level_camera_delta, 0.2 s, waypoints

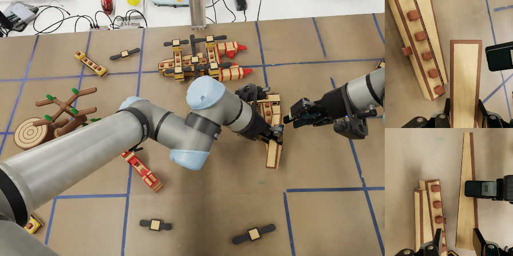R 241 648 305, -59 81 4, -81 -59 7, 40. L 188 670 257, 65 76 -7, 72 -64 -28, 32. Camera 786, -6 91 41, 100 7 0

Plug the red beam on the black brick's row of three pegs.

R479493535499493449499 L419479495503500520468
